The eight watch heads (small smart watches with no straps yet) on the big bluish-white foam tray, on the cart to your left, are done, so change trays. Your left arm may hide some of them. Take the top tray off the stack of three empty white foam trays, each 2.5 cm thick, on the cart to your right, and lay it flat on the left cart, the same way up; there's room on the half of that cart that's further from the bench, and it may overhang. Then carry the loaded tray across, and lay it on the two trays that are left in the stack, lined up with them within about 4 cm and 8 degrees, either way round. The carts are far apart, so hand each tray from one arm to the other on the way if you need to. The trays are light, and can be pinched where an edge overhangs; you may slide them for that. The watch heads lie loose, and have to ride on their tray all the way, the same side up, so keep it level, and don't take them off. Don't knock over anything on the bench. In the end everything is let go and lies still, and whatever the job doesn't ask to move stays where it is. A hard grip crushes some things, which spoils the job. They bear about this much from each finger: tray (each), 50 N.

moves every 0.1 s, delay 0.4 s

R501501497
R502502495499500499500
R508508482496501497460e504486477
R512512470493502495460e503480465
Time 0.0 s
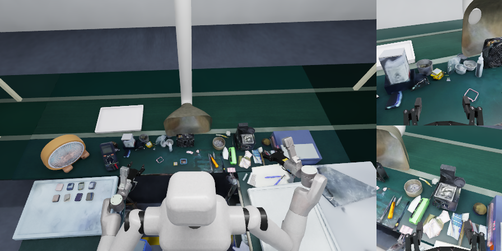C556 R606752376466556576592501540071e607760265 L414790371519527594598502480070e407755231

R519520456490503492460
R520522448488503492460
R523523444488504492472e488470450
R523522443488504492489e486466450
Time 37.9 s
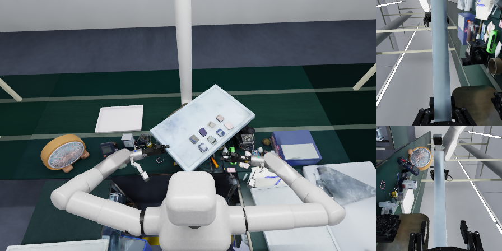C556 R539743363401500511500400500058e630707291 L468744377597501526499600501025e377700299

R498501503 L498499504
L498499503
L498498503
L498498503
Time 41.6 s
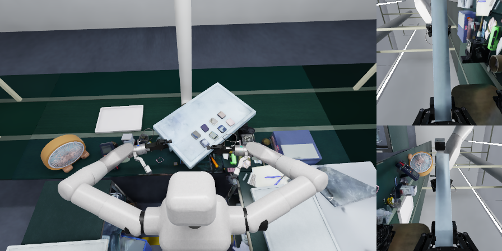C556 R521745374400500504500400500025e621700317 L470744384597500526500600500026e380701307

R500498501 L501502499
hold
hold
hold
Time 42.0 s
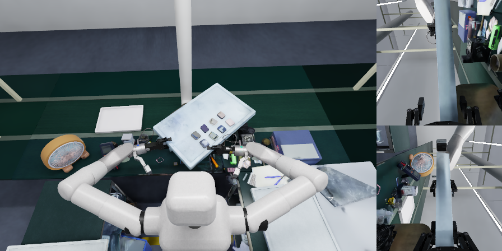C556 R521746374400501504499400500025e621700318 L470744384597500526500600500061e380701307

hold
L496500498
L491500496
L474499489
L460499483e482518462
R500499500 L453498482e482522456
R501499500500502500490 L452497483501497499500
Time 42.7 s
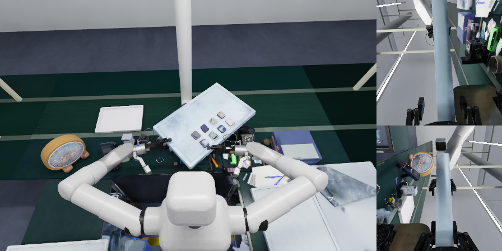C556 R521746374400501504499400500025e621700317 L470744383597501524499600500061e379701306

R504500501500505500490 L461497487
R506500501500506500490 L469497490
R511498503500510500490 L481497494
R515497504500514500490 L489497498
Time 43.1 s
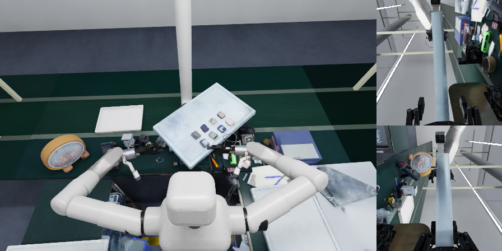C556 R521745375400500504499400500025e621700317 L455745375597502524498600499061e374707293

R521495504500517501490 L496498499
R525492504500519501490 L498499500
R529491504500521501490
R532491503501521501490
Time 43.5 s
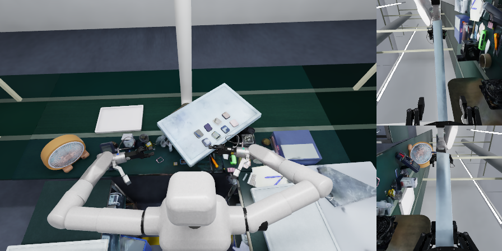C556 R524745376401501516499400500025e625701310 L445745371597501525499600500061e372712283

R536493501501521501490
R538495500501521501490
R539498497501521501490
R540503495500521501490
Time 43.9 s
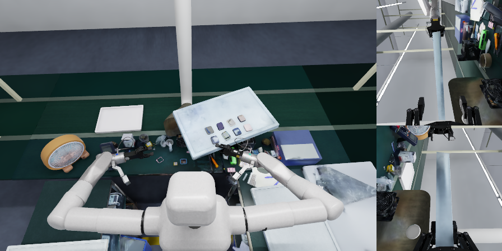C556 R534744378409502541499400501025e630707290 L444744370597501525499600500061e372712283

R542510492499521501490
R542514489500521501490
R542519486500520501490e471517450
R540522484499520501490e468517454
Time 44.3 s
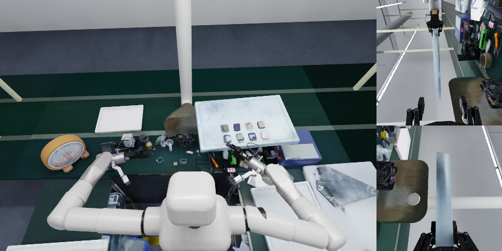C556 R549743379425501566499400500025e628717266 L444744370597501526499600500061e372712283

R540522482499520501490
R537521479499519501490
R535524475499520501490
R532525472499520501490e456510464
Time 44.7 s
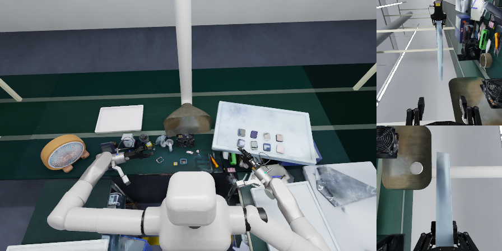C556 R566749375446500584499400500025e619723247 L444744370597501526499600500061e372712283

R527525469499519501490e450511464 Le500496503
R526521468500520501490 Le500495503
R521520465500520501490
R515522461499519501490
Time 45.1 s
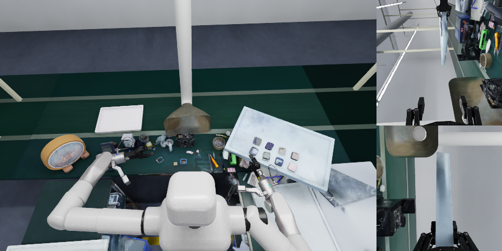C556 R582758367471500596499400500025e607726232 L444744370597501526499600500061e372712283

R509522459499519502490e442497477
R506521457499519502490e439496481
R504520456499520502490
R500523455499519501490
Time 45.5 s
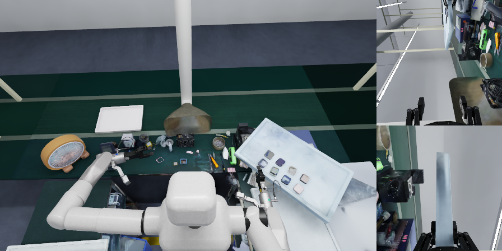C556 R592766354497499600498400499025e589727220 L444744370597501526499600500061e372711283

R496525454499518501490
R495527453498517501490e481488497
R494529453498516501490e493493499
R491533456498513501490
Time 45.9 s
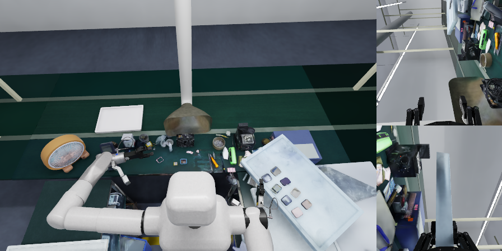C556 R594774338523499597499400499025e569725212 L444744370597501526499600500061e372711283

R492533461499512501490
R494530465499511501490e494511502
R495525473499509501490e507510502
R494521481499505501490
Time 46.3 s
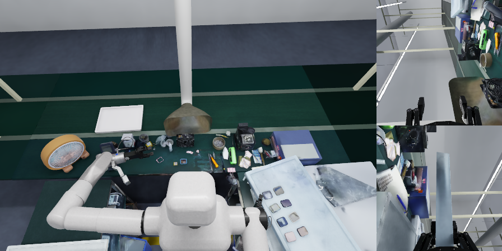C556 R593783319544499590499400499025e560722211 L444744370597501526499600500061e372711283

R496514489
R498509493499502500490e511505501
R499504497e516504501
R497502501
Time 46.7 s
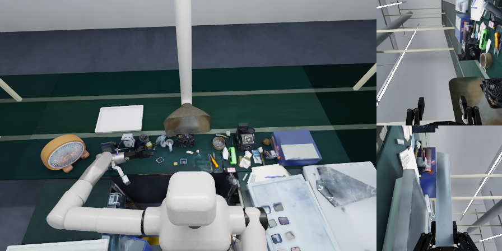C556 R591795305557500582499400500025e558726212 L444744370597501526499600500061e372711283

hold
Le501496503
Le501496503
hold
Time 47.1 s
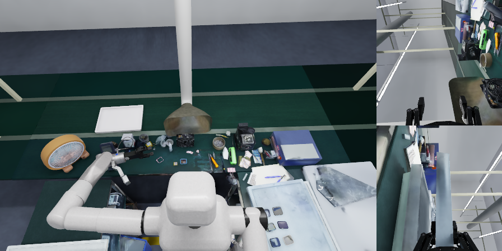C556 R591797303559500581499400500025e560728212 L444744370597501526499600500061e372711283

hold
hold
hold
hold
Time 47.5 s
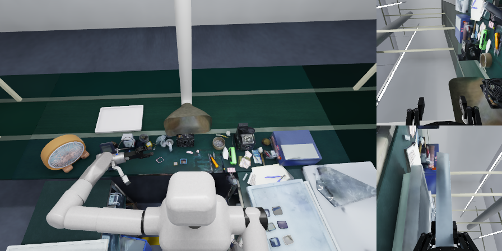C556 R591797303558500581499400501025e561728212 L444744370597501526499600500061e372710284

hold
hold
R500501500
R501502501501501501490
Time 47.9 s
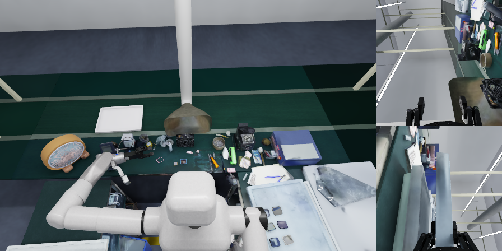C556 R591797303559500581499400501025e561728212 L444744370597501526499600500061e372710284

R500506501
R500510500e509510503
R500513500e511511504
R499514501
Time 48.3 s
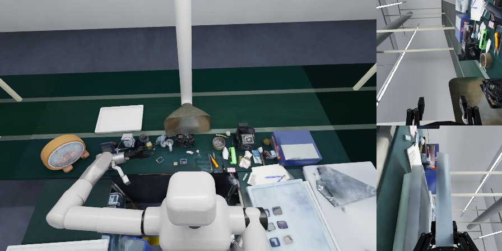C556 R591797304559500581499400501025e561728212 L444744370597501526499600500061e372710284

R500512501
R500510500
R500506500
R501504500
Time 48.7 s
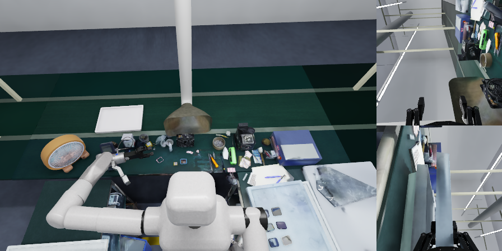C556 R591801303559500580500400500025e563732213 L444744370597501526499600500061e372710284

hold
hold
R501500500500500500530
R501500500500500500530
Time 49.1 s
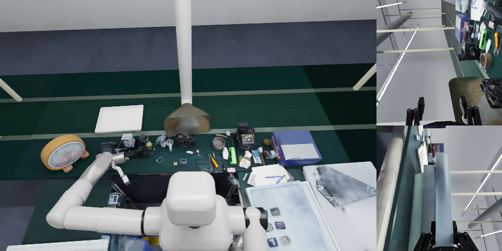C556 R591805304559500581500400500025e563734214 L444744370597501526499600500061e372710284

R500500500500500500524
R500500500500500500507
hold
hold
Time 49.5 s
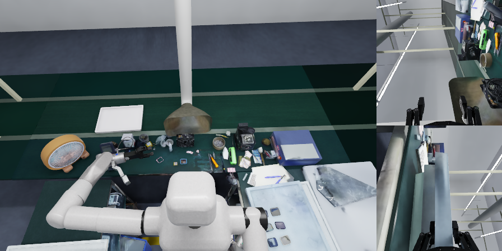C556 R591805304559500581500400500038e563735214 L444744370597501526499600500061e372710284

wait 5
R497500499500498500500
R493500499
R484501497500494500500
R477501496499492500500
R479501496499493501500
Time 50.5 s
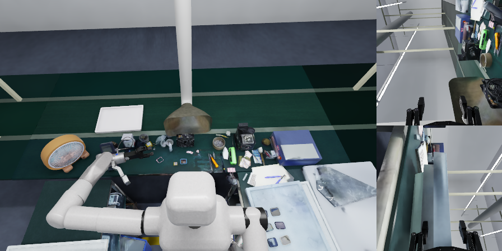C556 R591805304559500581500400500054e563735214 L444744370597501526499600500061e372710284

R483499496499494501500
R491491497499496500500
R496483498
R499482499
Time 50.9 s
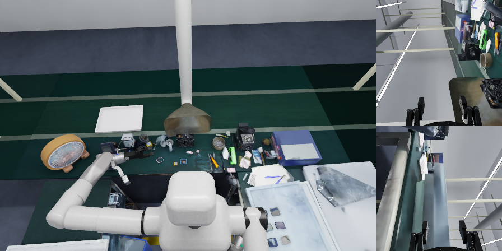C556 R584804303552500585500400500054e564733214 L444744370597501526499600500061e372710284

R501485498
R506492499
R510497500
R515499501
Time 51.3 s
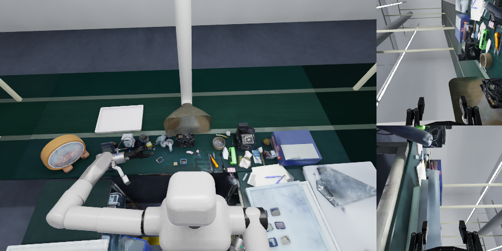C556 R581800303549500587500400500054e566730213 L444744370597501526499600500061e372710284

R517498502
R519499502
R519499501
R517499500
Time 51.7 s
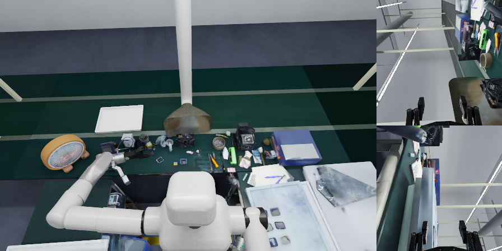C556 R584797303548500587500400500054e567726212 L444744370597501526499600500061e372710284

R515499500
R510500500e496499499
R506500499e492499499
R503500498
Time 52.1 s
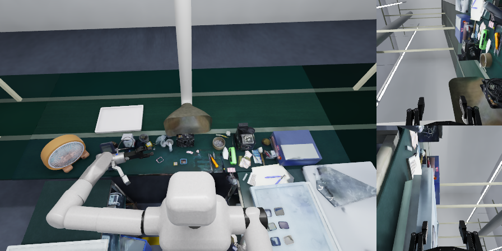C556 R591797304548500588500400500054e570726213 L444744370597501526499600500061e372710284

R502500498
R502500498
R502501498
R502501498
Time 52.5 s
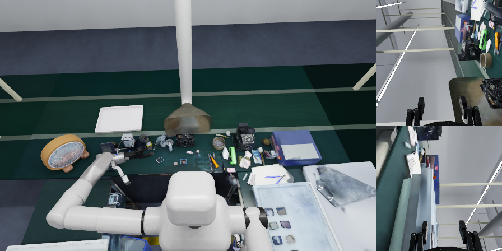C556 R593796305548500588500400500054e570725212 L444744370597501526499600500061e372710284

R501501498
R501501498
R501501499
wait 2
R499498501
R496496503
R487488510
R478481518
R474477521
R473477521
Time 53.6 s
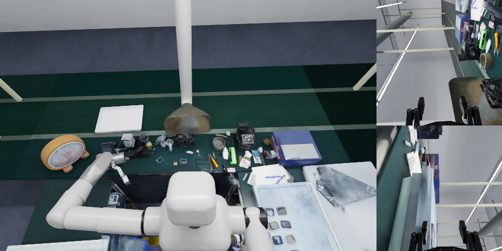C556 R594796305549501587500400501054e569725212 L444744370597501526499600500061e372710284

R479482516
R485487511e509501501
R492493506e513503502
R494495506
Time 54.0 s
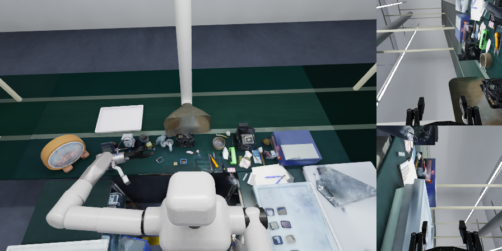C556 R586790310549501587499400502054e568723212 L444744370597501526499600500061e372710284

R496497504
R496497503
R496498503
R497498503
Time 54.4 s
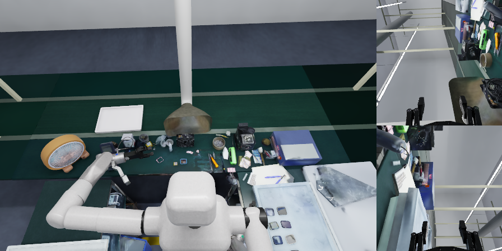C556 R582786313549501587499400502054e569722212 L444744370597501526499600500061e372710284

R498498503
R498498502
R499499501
hold
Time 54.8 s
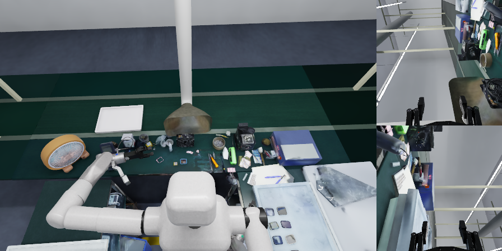C556 R582786313549501587500400501054e570722212 L444744370597501526499600500061e372710284

hold
hold
hold
hold
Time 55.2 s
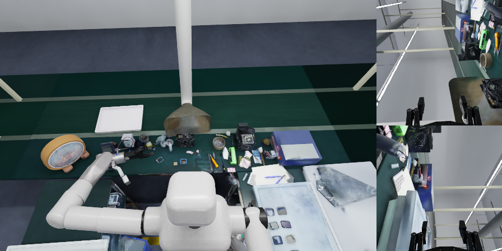C556 R581785314549501587500400501054e570723212 L444744370597501526499600500061e372710284

hold
hold
hold
hold
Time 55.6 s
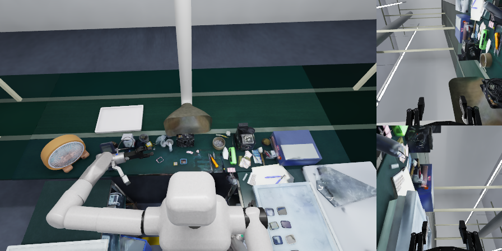C556 R581785314548501587500400501054e570723212 L444744370597501526499600500061e372710284

hold
hold
hold
hold
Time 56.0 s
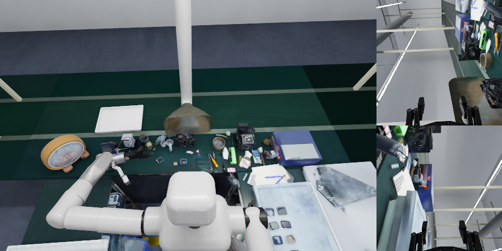C556 R581785314548501587500400501054e570723212 L444744370597501526499600500061e372710284

done
